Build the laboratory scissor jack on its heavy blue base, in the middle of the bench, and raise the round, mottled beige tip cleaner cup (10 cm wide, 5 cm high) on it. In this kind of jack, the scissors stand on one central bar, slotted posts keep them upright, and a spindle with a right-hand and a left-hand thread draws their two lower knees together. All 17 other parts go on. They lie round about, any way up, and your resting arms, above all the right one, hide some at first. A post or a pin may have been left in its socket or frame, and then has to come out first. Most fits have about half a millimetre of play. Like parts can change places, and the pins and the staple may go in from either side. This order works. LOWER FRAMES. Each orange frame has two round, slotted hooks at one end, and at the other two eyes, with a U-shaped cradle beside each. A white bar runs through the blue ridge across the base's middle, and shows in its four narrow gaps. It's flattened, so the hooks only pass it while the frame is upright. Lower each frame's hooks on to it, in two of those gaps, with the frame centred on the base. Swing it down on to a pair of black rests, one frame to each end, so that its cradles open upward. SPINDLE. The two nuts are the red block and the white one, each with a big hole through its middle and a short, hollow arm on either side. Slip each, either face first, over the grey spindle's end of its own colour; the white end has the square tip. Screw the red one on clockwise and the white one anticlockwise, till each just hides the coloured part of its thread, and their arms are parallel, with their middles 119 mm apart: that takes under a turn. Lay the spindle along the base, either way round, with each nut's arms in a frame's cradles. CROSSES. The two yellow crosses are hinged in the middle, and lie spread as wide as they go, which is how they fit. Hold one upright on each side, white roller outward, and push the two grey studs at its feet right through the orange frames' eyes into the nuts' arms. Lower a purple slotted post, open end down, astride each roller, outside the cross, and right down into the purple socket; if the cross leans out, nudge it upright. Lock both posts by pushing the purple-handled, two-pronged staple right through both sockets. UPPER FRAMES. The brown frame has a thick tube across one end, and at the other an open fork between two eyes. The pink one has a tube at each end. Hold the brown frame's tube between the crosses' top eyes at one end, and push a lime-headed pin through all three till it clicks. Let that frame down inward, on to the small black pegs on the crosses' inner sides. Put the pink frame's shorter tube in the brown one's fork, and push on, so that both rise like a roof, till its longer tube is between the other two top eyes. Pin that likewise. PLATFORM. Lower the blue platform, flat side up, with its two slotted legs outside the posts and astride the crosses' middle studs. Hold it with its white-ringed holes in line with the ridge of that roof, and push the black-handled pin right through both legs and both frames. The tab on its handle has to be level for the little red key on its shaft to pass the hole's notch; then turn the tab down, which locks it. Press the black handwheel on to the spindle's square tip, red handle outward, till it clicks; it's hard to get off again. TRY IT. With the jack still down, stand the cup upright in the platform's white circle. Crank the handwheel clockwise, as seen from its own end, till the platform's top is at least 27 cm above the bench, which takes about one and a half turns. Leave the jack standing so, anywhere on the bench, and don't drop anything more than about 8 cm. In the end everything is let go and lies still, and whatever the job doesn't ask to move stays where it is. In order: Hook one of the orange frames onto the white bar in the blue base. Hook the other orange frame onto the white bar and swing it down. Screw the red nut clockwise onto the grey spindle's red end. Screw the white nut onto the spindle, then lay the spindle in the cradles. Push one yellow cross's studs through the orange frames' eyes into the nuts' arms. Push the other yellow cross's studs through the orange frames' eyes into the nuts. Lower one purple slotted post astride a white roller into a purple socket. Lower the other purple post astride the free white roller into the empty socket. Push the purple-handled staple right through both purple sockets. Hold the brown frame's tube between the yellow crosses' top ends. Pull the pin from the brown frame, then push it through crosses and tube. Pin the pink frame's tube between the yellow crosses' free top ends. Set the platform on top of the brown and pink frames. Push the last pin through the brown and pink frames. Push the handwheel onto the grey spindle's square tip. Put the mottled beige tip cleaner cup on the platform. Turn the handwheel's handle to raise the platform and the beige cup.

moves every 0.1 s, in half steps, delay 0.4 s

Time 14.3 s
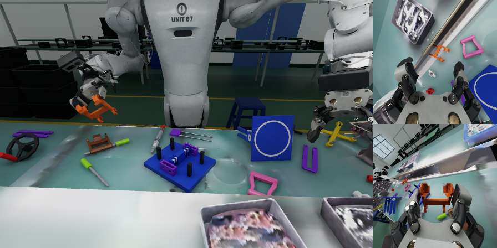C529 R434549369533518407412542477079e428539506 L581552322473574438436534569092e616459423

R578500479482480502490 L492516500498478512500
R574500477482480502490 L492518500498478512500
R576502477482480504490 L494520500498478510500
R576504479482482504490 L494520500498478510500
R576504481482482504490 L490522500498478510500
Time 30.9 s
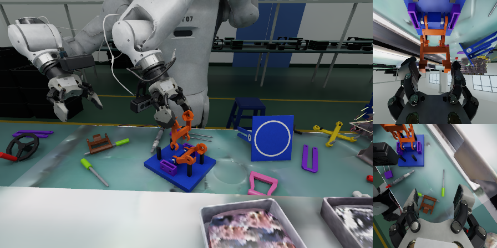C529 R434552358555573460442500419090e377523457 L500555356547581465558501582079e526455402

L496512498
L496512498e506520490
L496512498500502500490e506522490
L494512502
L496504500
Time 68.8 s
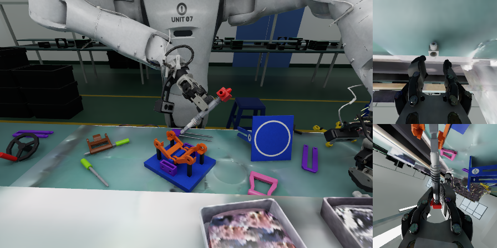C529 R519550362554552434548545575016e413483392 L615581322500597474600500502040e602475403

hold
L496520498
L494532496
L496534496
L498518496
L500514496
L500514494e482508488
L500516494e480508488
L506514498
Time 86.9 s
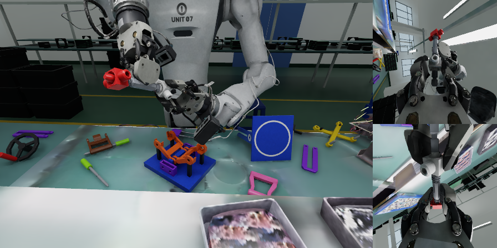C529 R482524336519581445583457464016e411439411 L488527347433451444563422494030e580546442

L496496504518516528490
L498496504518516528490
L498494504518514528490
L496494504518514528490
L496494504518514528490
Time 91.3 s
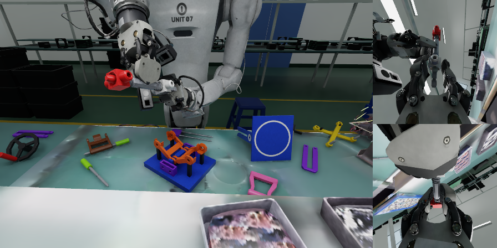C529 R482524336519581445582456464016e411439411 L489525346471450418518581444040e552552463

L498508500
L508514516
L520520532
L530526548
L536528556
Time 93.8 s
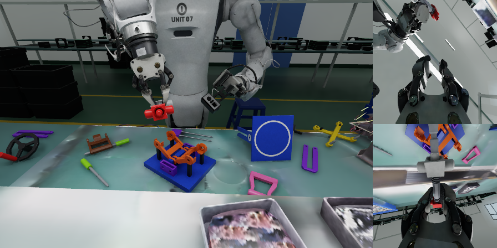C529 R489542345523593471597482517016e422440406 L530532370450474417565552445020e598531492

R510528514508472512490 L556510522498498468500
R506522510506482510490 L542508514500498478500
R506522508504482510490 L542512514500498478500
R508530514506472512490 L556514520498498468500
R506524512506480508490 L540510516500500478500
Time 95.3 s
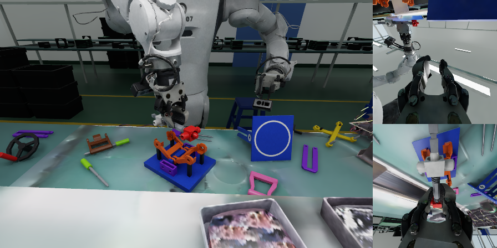C529 R496559355509599496571497571016e443447399 L566539382447507415585495447020e612499505

R500550502502494504490 L556524518498498470500
R500542506 L546520514500496478500e478502520
R498518502 L546520514500496478500e476506522
L558524516498496470500
Re488506494 L546520514498498478500
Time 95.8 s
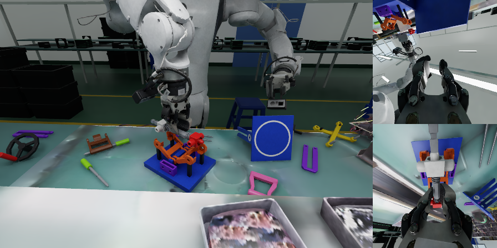C529 R497567357503600500560498580016e448452397 L578544386452518414582474448020e609495509

Re488508494 L546522516500498480500
L558528518500496472500e480510514
L548522514500496478500e476516516
L546520512498496478500
L556528516496498470500
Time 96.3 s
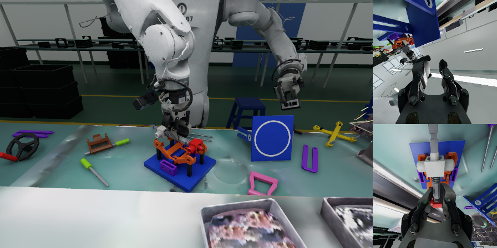C529 R497570357503600500559498580016e448455395 L589549389458526413575457450020e606495513

L546524514498498478500
L546526516500496480500e486514506
L556532518500496472500e484518508
L548524512498496478500
Re490506496 L546524512498498478500
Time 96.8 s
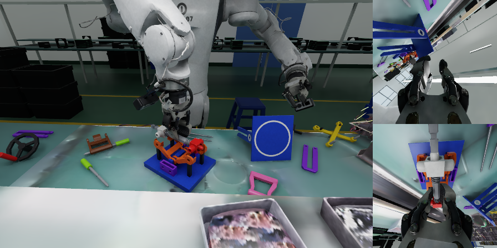C529 R497570357503600500559498581016e448455395 L602556393467534412564440453020e603496515

Re490506496 L554534518498498472500
L544530516500498478500
L542530514500498480500
L552536514498498472500e494520496
L544532514498498478500e494520498
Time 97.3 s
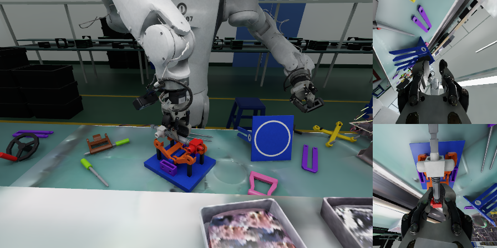C529 R497570357503600500559498580016e447456395 L614564397478539411548425455020e601498515

L544530514498496480500
L548536516500498476500
L546536514500498478500
L536528510498498482500
L526524508500498486500
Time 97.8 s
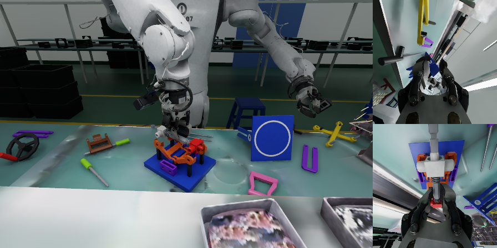C529 R497570357503600500559498581016e447456394 L626571401487542410532416457020e601501515

L522522508500498490500
L518516506500498492500
L514514504500500492500
L510510502500500494500
L510510502500500496500
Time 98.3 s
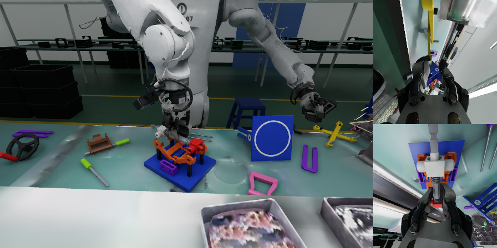C529 R497570357503600500559498580016e446456394 L634578404496542410519411458020e601504513

L510508502500500494500
L510510502
L510510502500500496500
L504506502
L500502500
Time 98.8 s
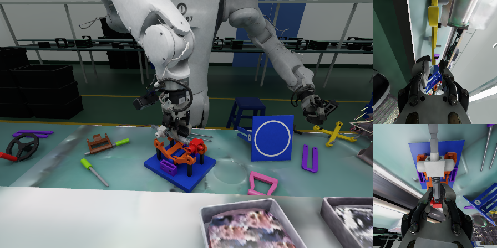C529 R497570357503600500559498580016e446456394 L637581405498543410514411458020e601506512

hold
hold
R504504500496500498490
R506508502494500496490
R504506504
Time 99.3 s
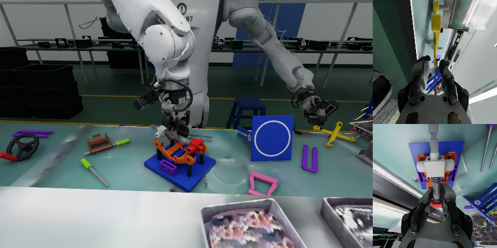C529 R497570357503600500559498580016e446456394 L638582405499543410512410458020e602507512

R500504500
R502508498
R500512498
R500516498
R498516498
R500516500
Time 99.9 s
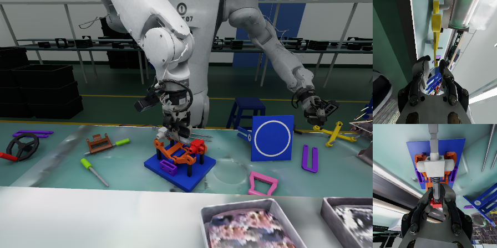C529 R498571357504600498559499580016e446456394 L638582405499543410512410458020e602507512

R498516498
R498516498
R498516498
R500510500
R500504500
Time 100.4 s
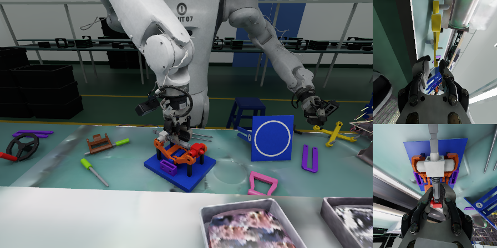C529 R498575357505600498559499580016e447458393 L638582405499543410512410458020e602507512

hold
hold
L502508486
L502516474
L502516472
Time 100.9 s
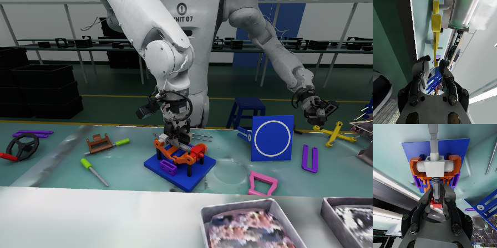C529 R498577357505600498559499580016e447460393 L638582405499543410512410458020e602507511

L502514478
L502510482
L502508486
L502508488
L502508490
L500508490
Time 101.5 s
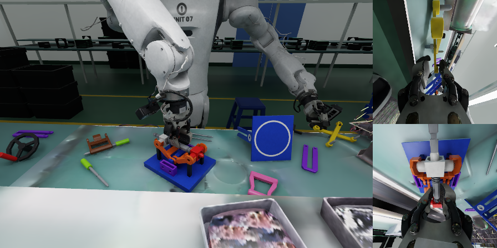C529 R498577357504600498559499580016e447460393 L639585399499542409512410458020e604510508

L500506492
L500504494
L502504496
L502504498500498500480
L500502500500498500480
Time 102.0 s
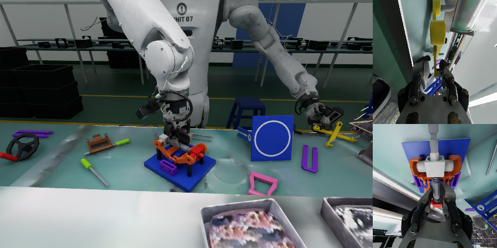C529 R498577357504600498559499580016e447460393 L639587396499542409512410458020e605512506

L500502500502500500491
L498502500502500500495
L498500502500500500495
L498502502500500500495
L500502502
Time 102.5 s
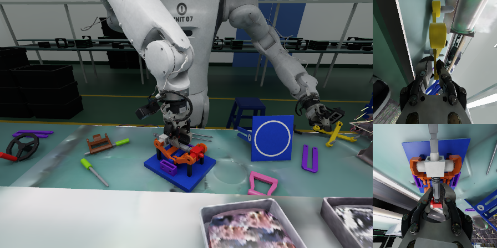C529 R498577357504600498559499580016e447460393 L639587395500542409512410458006e605513505

hold
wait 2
R500500500500500500514
R500500500500500500513
R500500500500500500510
hold
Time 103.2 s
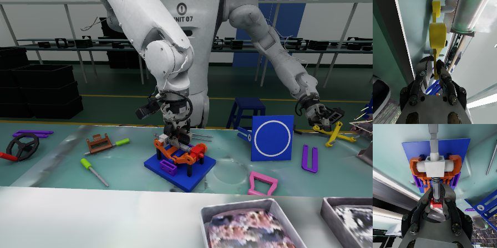C529 R498577357504600498559499580016e447460393 L639587395500542409512410458006e605513505

hold
hold
hold
R500480500
R498458500
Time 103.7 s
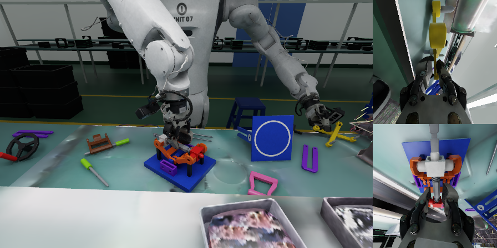C529 R498577357504600498559499580027e446458393 L639587395500542409512410458006e605512506

R486442494500510496500 L498462502502498502495
R472438488500518490500 L496422502504498502495
R462460486502524488500 L490406498512498504495
R464480486502526488500 L482418498520496508495
R472494492502520490500 L480434496516498506495
R468494490502522488500 L470438492518498504495
R464494488502528486500 L462436488524494506495e492476514
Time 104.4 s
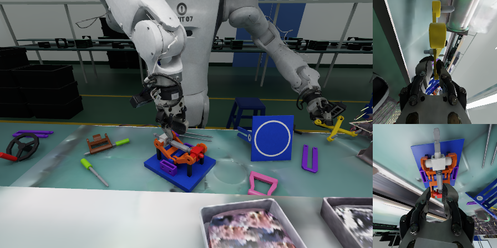C529 R493566356509600497568495573027e439453395 L639577396501549413516414452006e605506509

R468494488500522490500 L464442484516498504495e490494510
R472494492500518492500 L464446476512500500495
R472494490500520490500 L456448468514498500495
R466494488502522488500 L446442460514500500495
R466494488502524488500 L444448456510502500495
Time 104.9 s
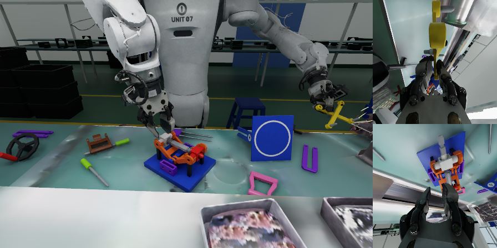C529 R485564353519598496581487558027e427452397 L632564396501565424523426436006e605496513

R466492486500524488500 L444452450506506498495
R468492488498522488500 L442456450506506500495e546488456
R466492488498522490500 L440462450506506500495e552472450
R466492490500522490500 L438470454506508498495
R466492488500522488500 L438472456504510498495
